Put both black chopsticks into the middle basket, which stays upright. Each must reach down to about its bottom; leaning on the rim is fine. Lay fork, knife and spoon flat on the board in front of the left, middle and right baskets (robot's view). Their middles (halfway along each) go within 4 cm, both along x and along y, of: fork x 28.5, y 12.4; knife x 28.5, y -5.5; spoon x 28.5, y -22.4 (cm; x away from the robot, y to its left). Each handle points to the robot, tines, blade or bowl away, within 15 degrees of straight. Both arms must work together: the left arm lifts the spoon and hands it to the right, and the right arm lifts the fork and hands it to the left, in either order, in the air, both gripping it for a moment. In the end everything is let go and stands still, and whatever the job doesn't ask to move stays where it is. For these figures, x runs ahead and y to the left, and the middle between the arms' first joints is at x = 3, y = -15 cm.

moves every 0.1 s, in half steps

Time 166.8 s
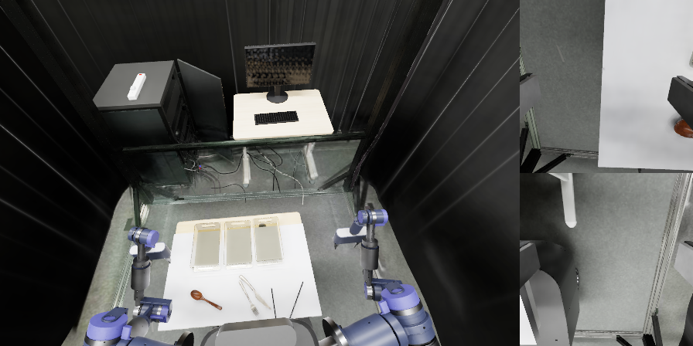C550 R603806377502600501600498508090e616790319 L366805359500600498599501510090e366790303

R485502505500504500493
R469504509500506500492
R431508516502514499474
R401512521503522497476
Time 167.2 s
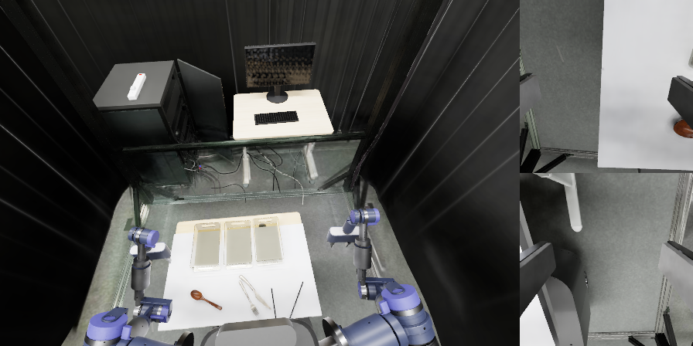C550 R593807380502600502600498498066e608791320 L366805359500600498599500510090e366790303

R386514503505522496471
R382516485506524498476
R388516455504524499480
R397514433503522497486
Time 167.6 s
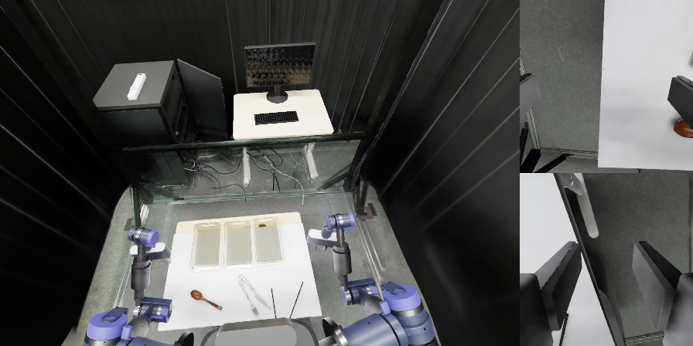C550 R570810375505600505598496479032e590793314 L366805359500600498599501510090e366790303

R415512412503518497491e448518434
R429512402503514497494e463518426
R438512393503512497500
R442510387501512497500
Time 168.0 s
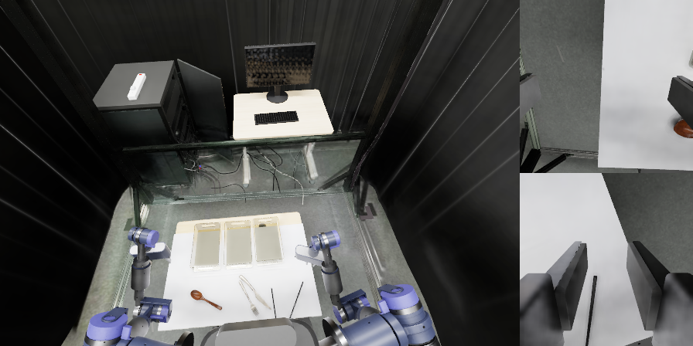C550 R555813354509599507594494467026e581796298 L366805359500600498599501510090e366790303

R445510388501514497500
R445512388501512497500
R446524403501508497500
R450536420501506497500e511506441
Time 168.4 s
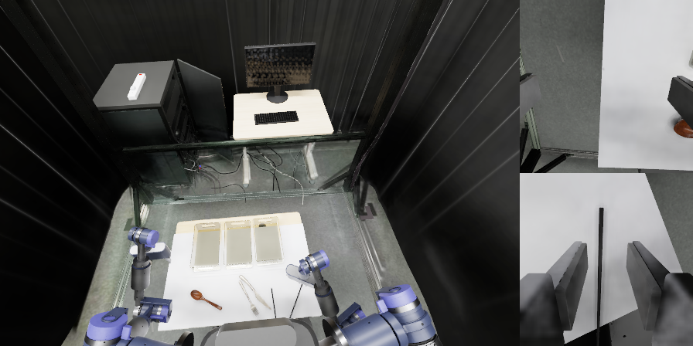C550 R543816333511599508590493458025e577798282 L366805359500600498599501510090e366790303

R462536448e517506464
R475532473
R490518489
R498506494
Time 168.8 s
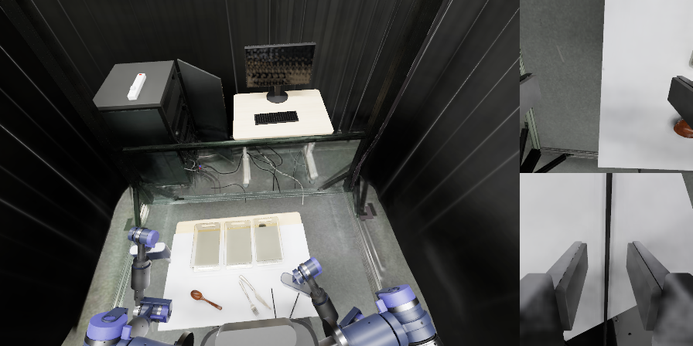C550 R539821328512599508590493457025e579798276 L366805359500600498599501510090e366790303

hold
hold
R496512484501500502500
R489522470501500504500
R482542445503502508500
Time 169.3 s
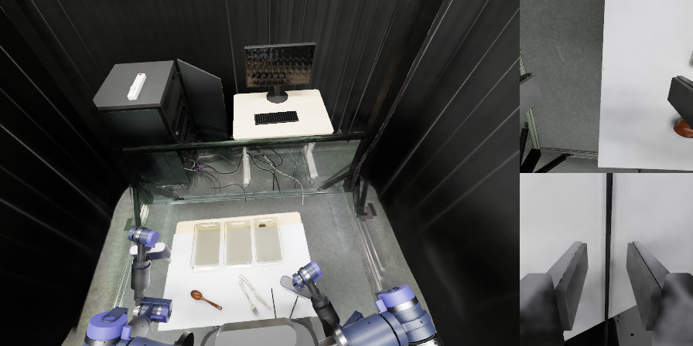C550 R537825324510599509590495456025e581799271 L366805359500600498599501510090e366790303

R477556430503504509500e553502423
R484552444500502506500e551502454
R494544472
R498536488
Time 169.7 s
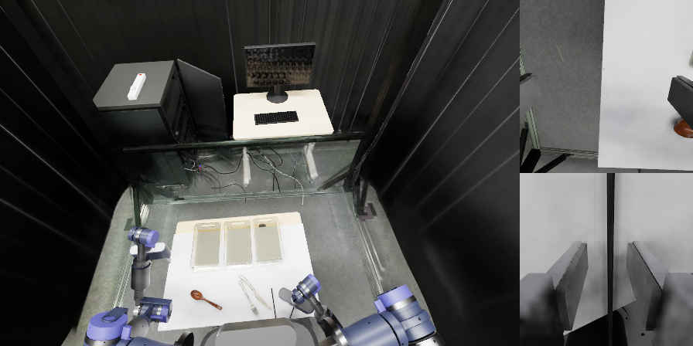C550 R534834315505599510589500455025e589799261 L366805359500600498599501510090e366790303

R502530493
R501518497500500500475
R501508497500500500475e515504512
R501504497500500500493e512504515
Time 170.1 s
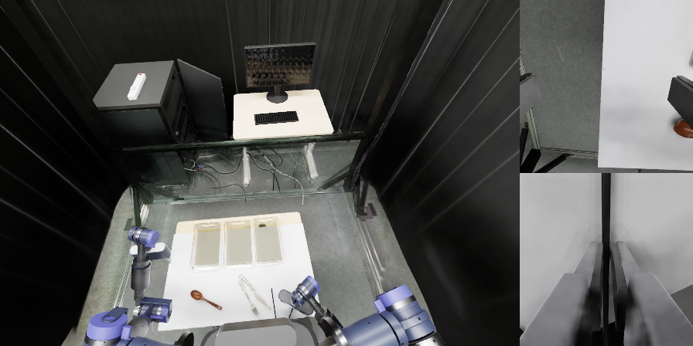C550 R533837315505599511589500455005e591799260 L366805359500600498599501510090e366790303

hold
hold
hold
R499488503
R497474503
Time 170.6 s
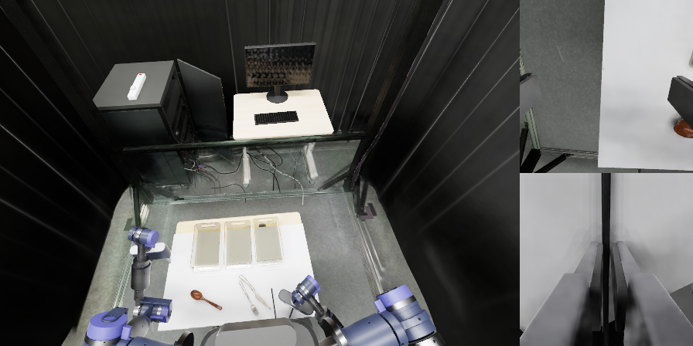C550 R534836315506599510589500455005e591799263 L366805359500600498599501510090e366790303

R488444513
R482420521
R476412528e438496582
R477412530e440492592
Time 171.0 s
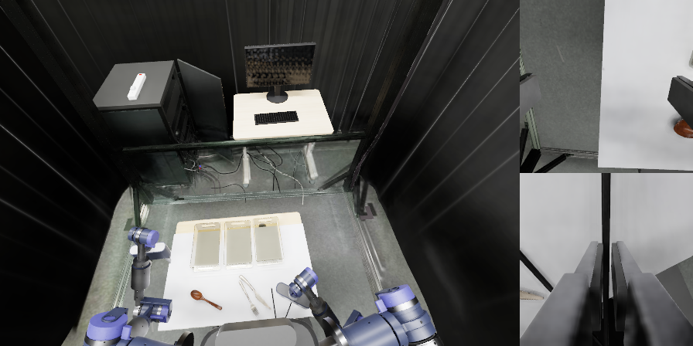C550 R530821319506599510589499455005e581799273 L366805359500600498599501510090e366790303

R483436523
R486460514
R494482506
R499494503
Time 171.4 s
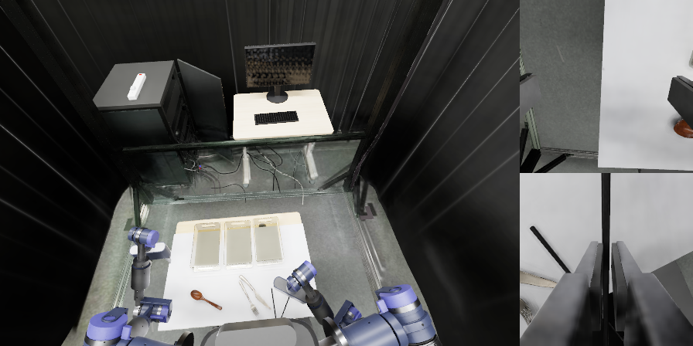C550 R528813322505599511590500455005e574797282 L366805359500600498599501510090e366790303

hold
hold
R488500513500494500496
R475500526500488500496
R448498555502478499496
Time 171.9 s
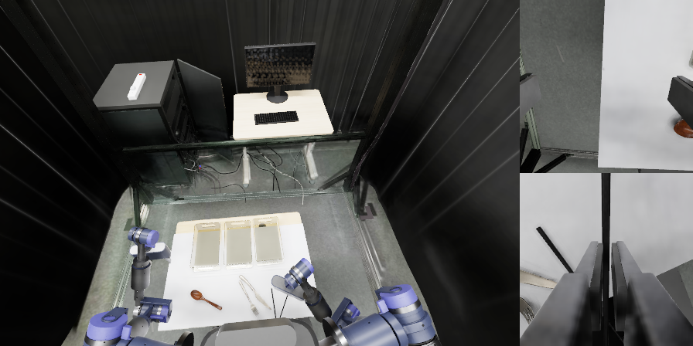C550 R524813326505599511592499461005e572796286 L366805359500600498599501510090e366790303

R425496576504470499496
R415494588504466501496e466472600
R412494591502464499496e468466605
R412492593504462499496
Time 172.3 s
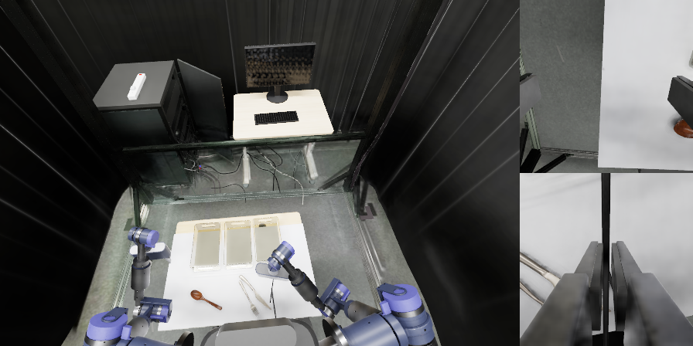C550 R506812344502599514599500486005e564790305 L366805359500600498599501510090e366790303

R411492596504464501496
R411494594503464501496
R410494592503464501496e467444586
R410492592504464501496e469438586
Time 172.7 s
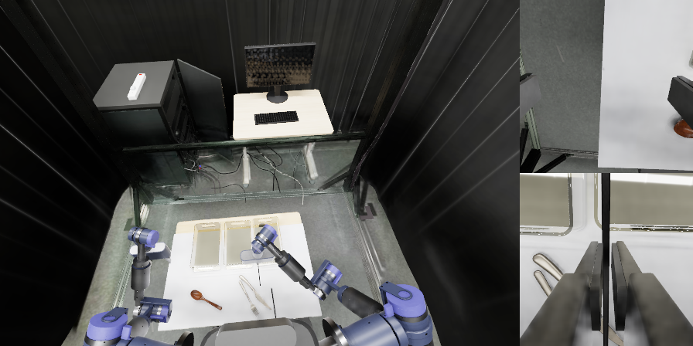C550 R487812363497599516599500515005e556779321 L366805359500600498599501510090e366790303

R413492595504462501496
R414492591503464501496
R410492592503464501496
R416506586503468501496
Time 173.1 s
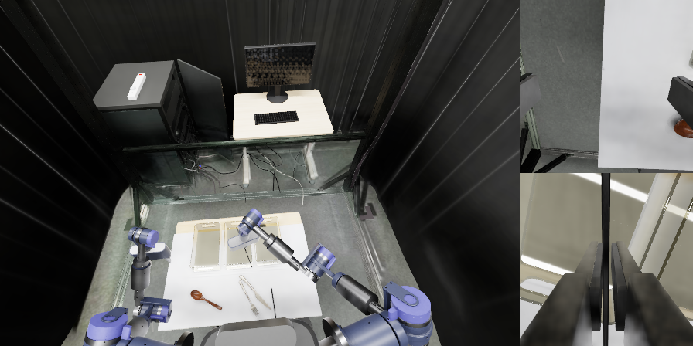C550 R468812383493598517591500541005e548765333 L366805359500600498599501510090e366790303

R423520576503470503496
R453554547503482501496
R481576518502494499496
R493580505
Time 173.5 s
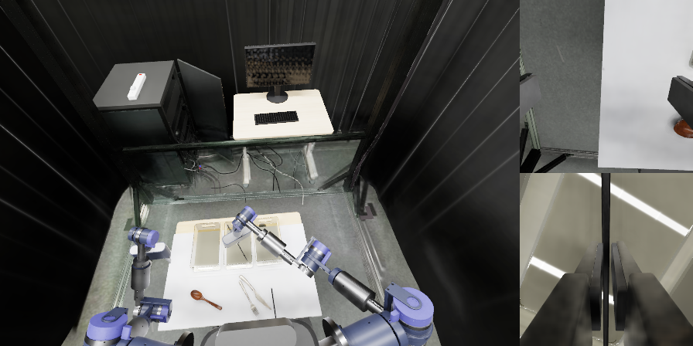C550 R459824391490598517586500552005e543758335 L366805359500600498599501510090e366790303

R500572500
R502554499
R501538497
R499520498500500500518
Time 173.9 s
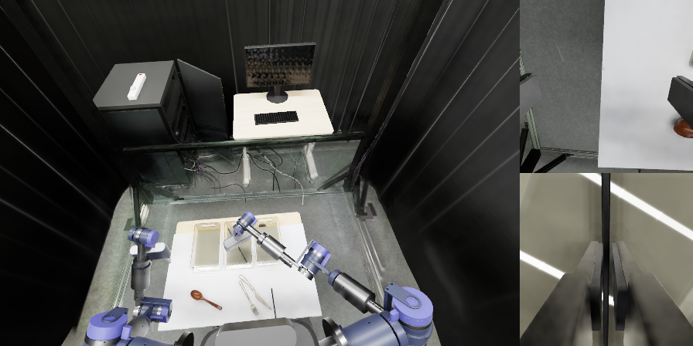C550 R459834391490598517586500552010e543760334 L366805359500600498599501510090e366790303

R500508500500500500518
R500502500500500500508
hold
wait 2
R501482497
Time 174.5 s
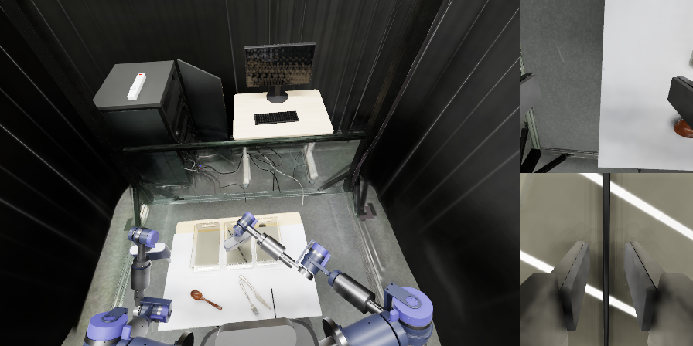C550 R459834391490598517585500552023e543760334 L366805359500600498599501510090e366790303

R502466495
R505432490
R509404484
R524402460500506500500
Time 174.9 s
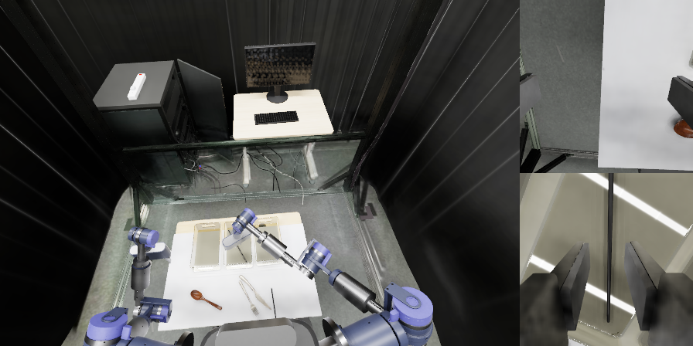C550 R461818387490598517586500552023e544761334 L366805359500600498599501510090e366790303

R539414437500510500500
R554454415500514500500
R563486403500518500500
R566504395498518501500
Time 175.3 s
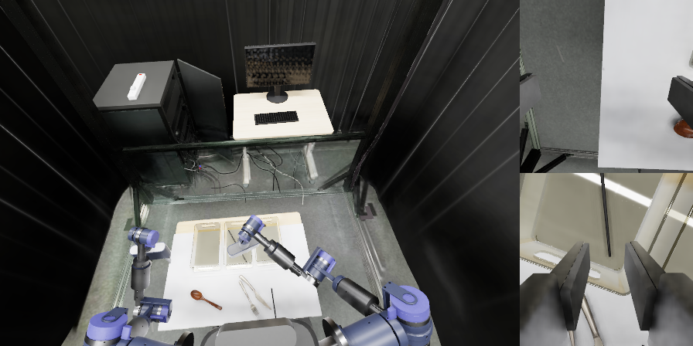C550 R472809369491598518591501541023e551771328 L366805359500600498599501510090e366790303

R566506395500518500500
R568508395500518500500
R568508395500518500500e546550456
R569508396500518500500e545544458
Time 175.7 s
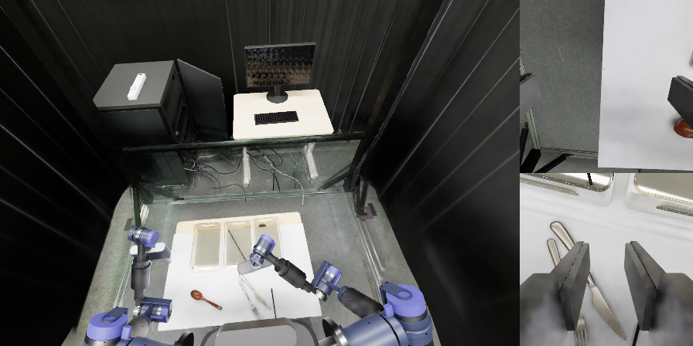C550 R486809348493598520596501527023e559783316 L366805359500600498599501510090e366790303

R567506397500518500500
R566506395499518498500
R566508393499518498500
R558522407500514500500
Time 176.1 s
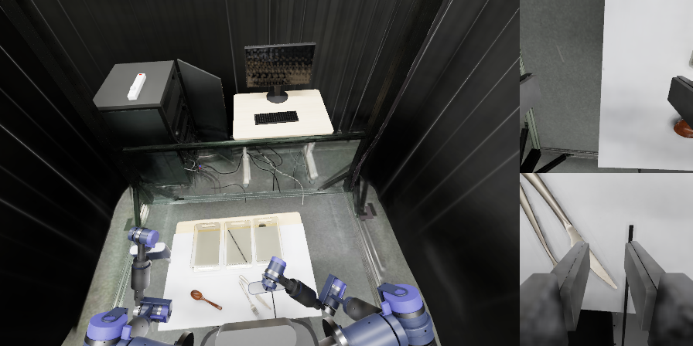C550 R500811326496598520599501514023e566791305 L366805359500600498599501510090e366790303

R552534420500510500500e551532452
R536534447e544522474
R521532469
R510518486
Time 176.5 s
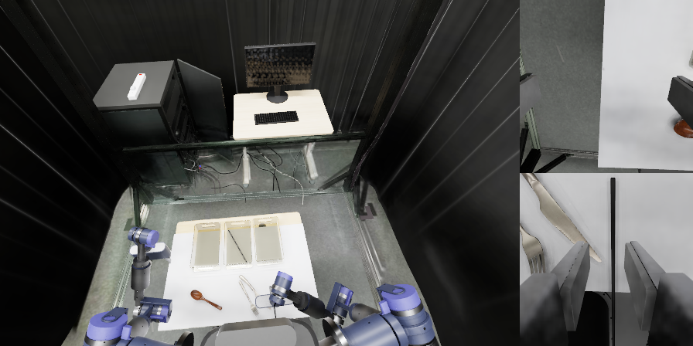C550 R506817316498598520599500511023e574796298 L366805359500600498599501510090e366790303

R502506495
hold
hold
R503510490498500501500
R506520481496500499500
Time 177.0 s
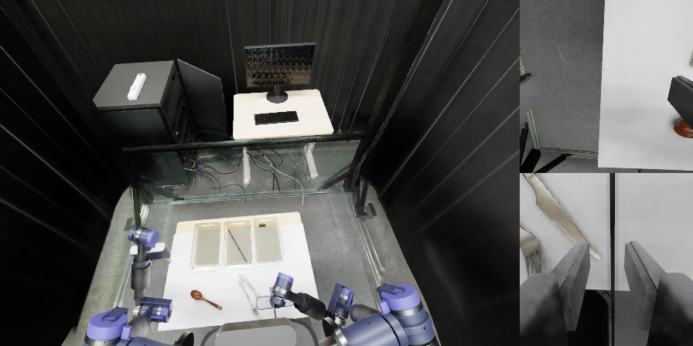C550 R507819315498598520599500511023e576797296 L366805359500600498599501510090e366790303

R511542464491500499500
R514558450489498500500
R515558454491498499500
R511552464493500498500
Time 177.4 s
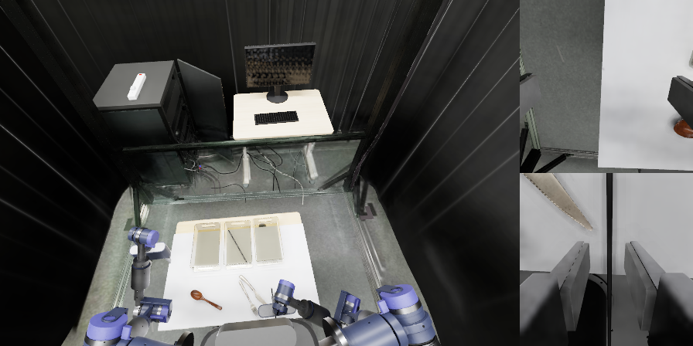C550 R509829307498599514599501512023e582799290 L366805359500600498599501510090e366790303

R507544478
R504536488e521504499
R502528495e515502505
R502524499
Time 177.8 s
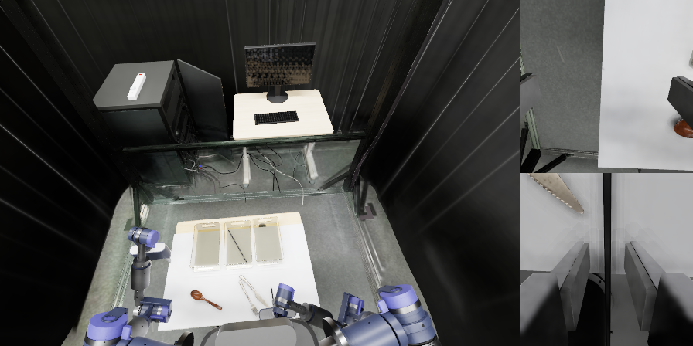C550 R510836305498599513599501511023e587800288 L366805359500600498599501510090e366790303

R500514500497500499478
R500506500497500499478
R500502500500500500495
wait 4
R500486500
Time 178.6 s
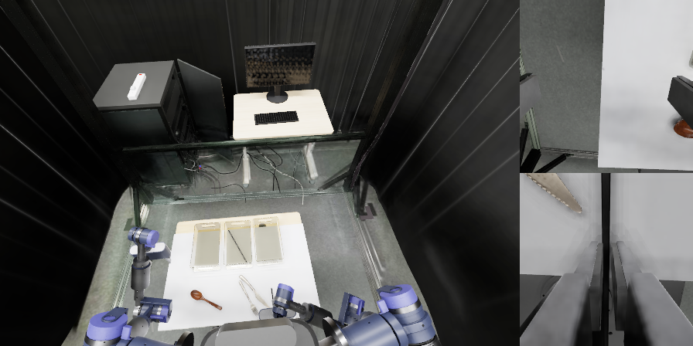C550 R510838304499599512599500512005e586800288 L366805359500600498599501510090e366790303

R500472500
R495442508
R486418516
R475410526
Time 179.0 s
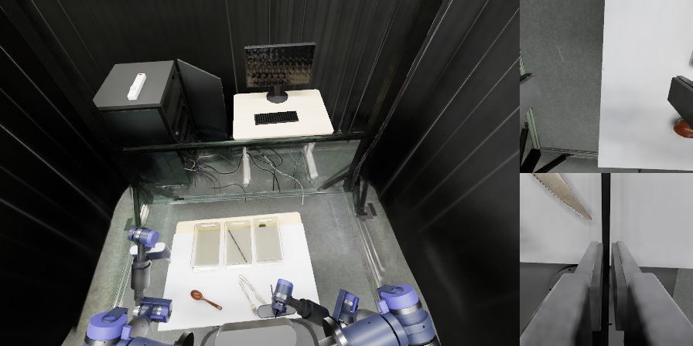C550 R508825307499599512599500511005e579798292 L366805359500600498599501510090e366790303

R470416534
R476440528
R485462516
R494482506e487490524
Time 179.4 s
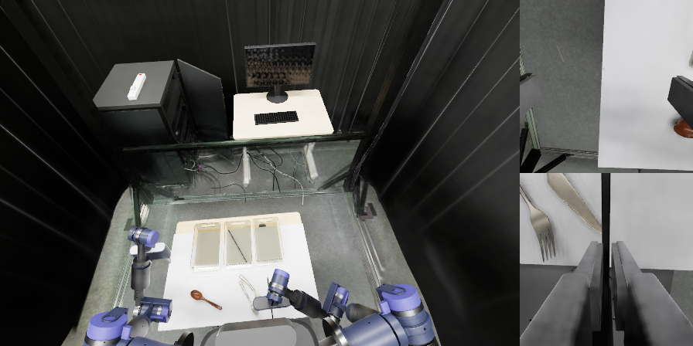C550 R504813311498599512599500511005e569794298 L366805359500600498599501510090e366790303

R497494503e498496518
hold
hold
hold
R493500515500496500496
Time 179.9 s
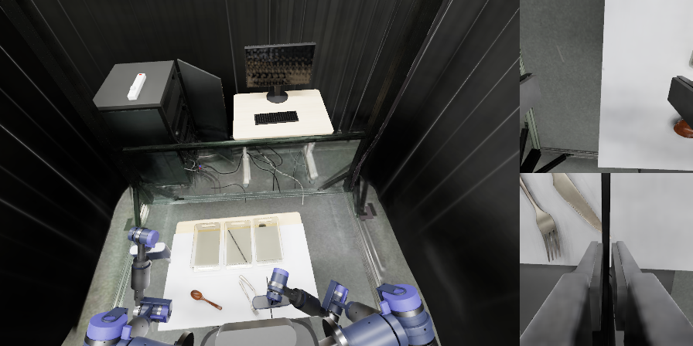C550 R503813312498599512599500512005e568793301 L366805359500600498599501510090e366790303

R485500529
R467498563503492501496
R453496589503486501496
R447494606503486501496e479462582
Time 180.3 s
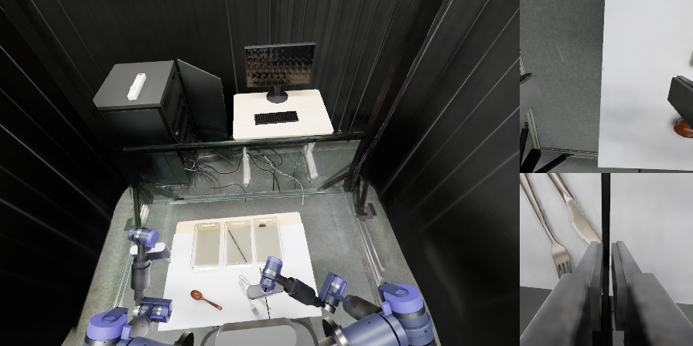C550 R496813325497599512598500520005e565789310 L366805359500600498599501510090e366790303

R444494610503486501496e479458582
R443494612504484501496
R442494610504484501496
R443494612503484501496
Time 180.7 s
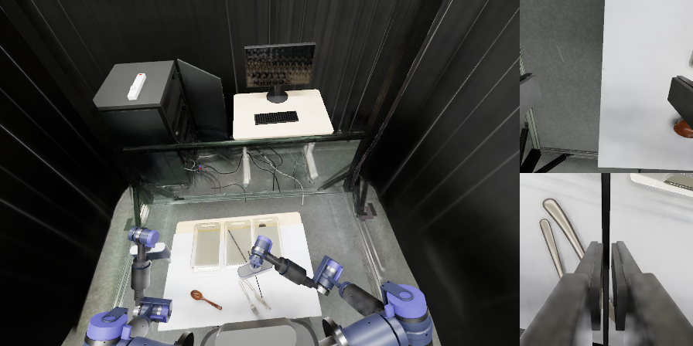C550 R484813349495599514595500532005e560780325 L366805359500600498599501510090e366790303

R442494610503486501496 Le487498498
R442492610503486501496 Le484498497
R442492610503484501496
R444496610503486501496 L513506489496490499500
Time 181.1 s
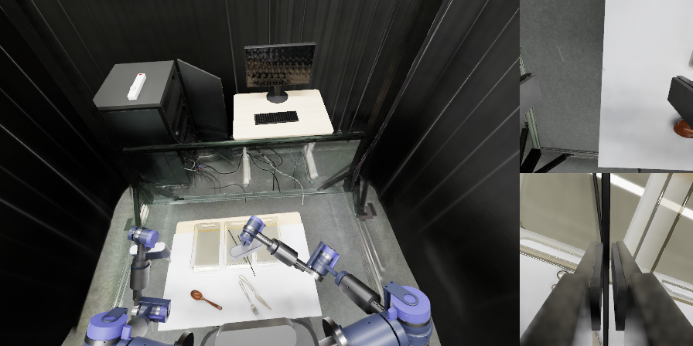C550 R472812372493599515590500543005e554768336 L366805359500600497599501512090e366790303

R441492608503486503496 L527510480493480498500
R448510597503486503496 L556522461487458494483
R454530585503488501496 L579530442480440492483
R473560548502494499496 L595536432477434489479
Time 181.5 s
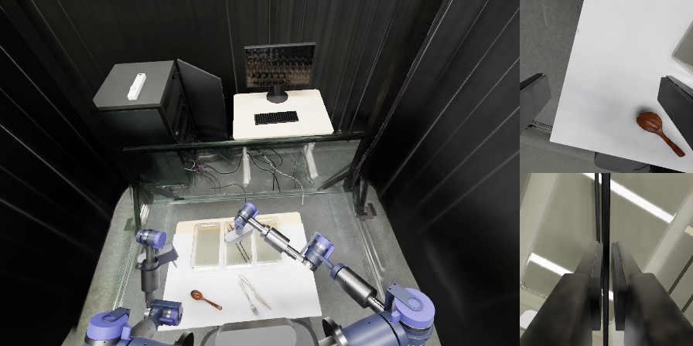C550 R462817391490598516586501551005e547757341 L379810349506599487589500545070e381793299

R487578517 L598536431478430487483
R499580503e492522473 L600536430481430481479
R500568500e492520473 L600538430484428480483
R499550496 L592538437489442483485e576512409
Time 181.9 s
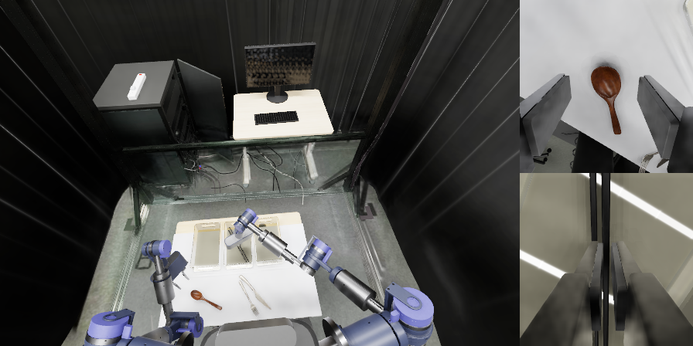C550 R461832393491598516586500551005e545759337 L399817335527595483554500584044e404796287

R499534498 L583538442493456486490e550510401
R500518500500498500518 L557530458497478491495
R500506500500498500518 L537522472499494496500
R500502500500500500508 L517512488
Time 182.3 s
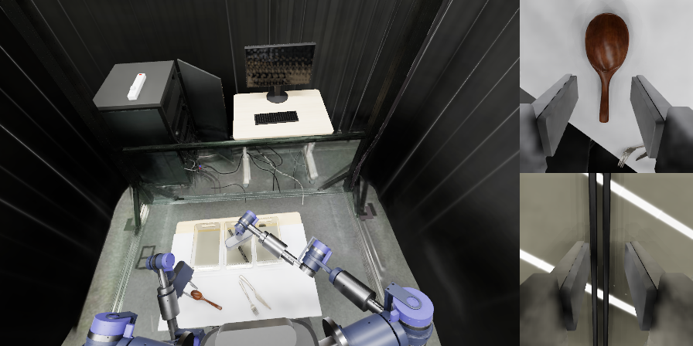C550 R461835392490598516585500552023e545760336 L410823327535593485540500591037e411797273

L505504496e481506488
Le477506495
hold
hold
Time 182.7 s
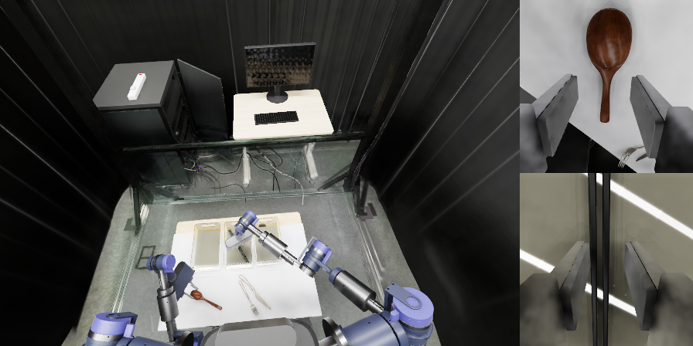C550 R461835393490598516585500552023e545760336 L410823327535593485540500592037e410797271

hold
R501486497 L515508495
R501470496 L529516487
R504438492 L551530477500504500500e489504445
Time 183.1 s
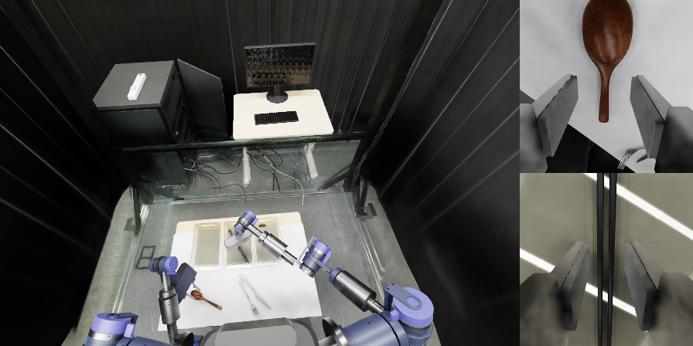C550 R461831391490598516585500553023e545760337 L415826325535593485540499591037e410797267

R504412488 L568542469500506500500e481504430
R514404474 L546542473
R520406456500498500500 L526538484
R534438430498496501500 L514532493e461506476
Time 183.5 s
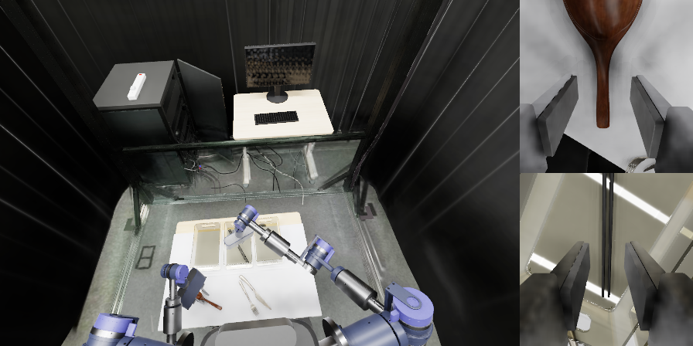C550 R464811384490598516585500553023e548761338 L423833322534593485542499591037e408798257

R542466410497494499500 L506528494e446508481
R547492407497494497500e528558460 L498518494500502500464
R544502410497494499500e529556456 L501506497500502500464
R531508433 L502502499500500500480e456506503
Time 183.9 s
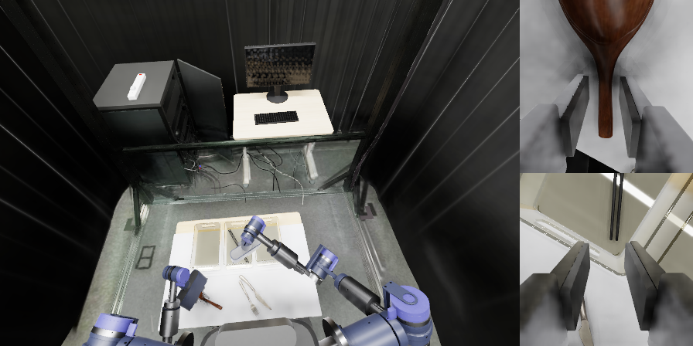C550 R473808365490599513582501557023e554771332 L424836321534593485542499591021e402799254

R518506462500498500500 L500502500499500498480e446506503
R510502481 L497502497500502500480
R504502494
hold
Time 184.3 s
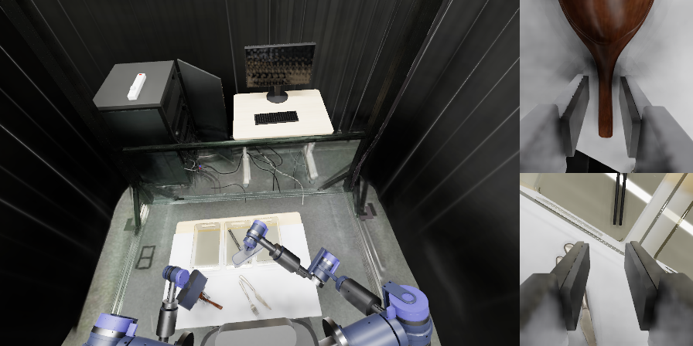C550 R474809362489599513582501557023e555774330 L424836321534593485543498590021e397799255

hold
hold
hold
L510488503
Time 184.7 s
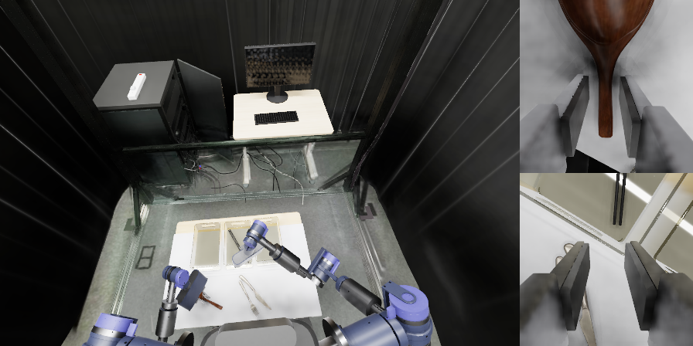C550 R475809362489599513582501557023e556774330 L424836321534593485543499590021e396800255

L522478507
R502500487 L547456513e505500543
R504502471499498498500 L570438517500504500490e512500562
R509504435497494499506 L590448525500518500490
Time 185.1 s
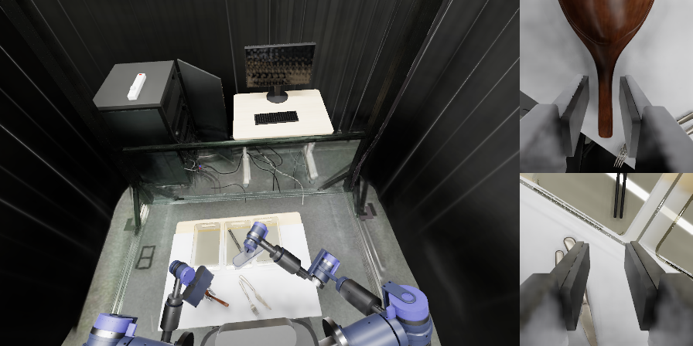C550 R476809358490599513582500558025e556775328 L435827324534593483545500589021e399799264

R514504408497494499506e513524476 L604462530500528500490
R516506392497492499500e513528470 L613470531502532499490e530484589
R519506387499490498500 L615476529501536497490e521480594
R517506388497492499500 L604482529500536500490
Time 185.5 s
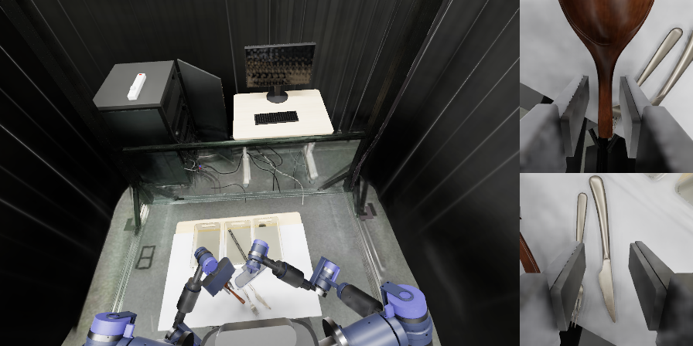C550 R479810335490599512578501562028e558781321 L458822329529592475565500576021e406796282

R515504393497492499500 L599482528500532500490
R512504426 L573484520502522499490e512476570
R505504456e503504497 L543490512502514499490e486484556
R503502478e503498508 L517498505500508500490
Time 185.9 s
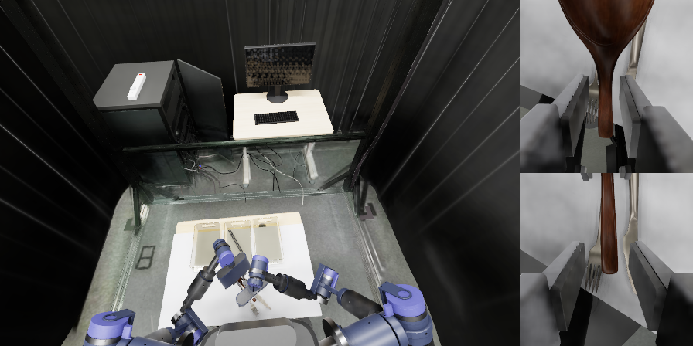C550 R481811321490599510577501564028e558784315 L472819333526592472576499565021e410791294

R501500496 L505500502
hold
hold
R503512503
R504526505
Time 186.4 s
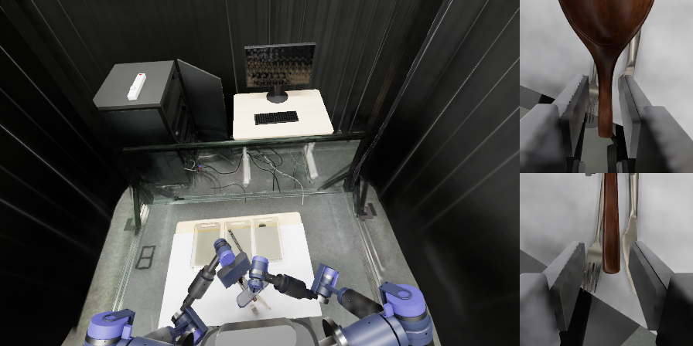C550 R481812321490599511577501564028e559784316 L473819333526592471576499565021e410791295

R505540507500498500500
R503546508
R502538506e520506510
R501530504e516500514
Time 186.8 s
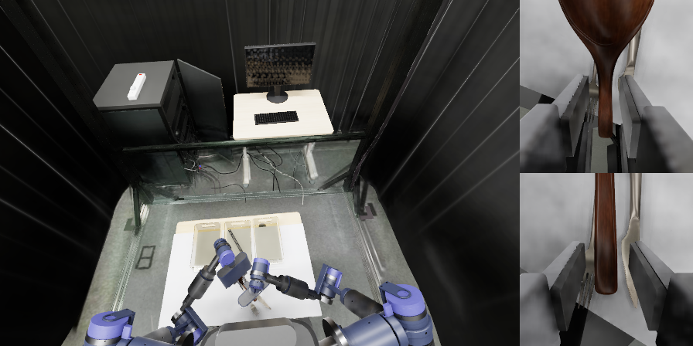C550 R482820322490599511576501565028e564786316 L473819333526592471576499565021e410791295

R499516503499500498472
R500506500499500498472
R500502500500500500485
R500502500500500500485
R500500500500500500485
hold
L500498500500500500517
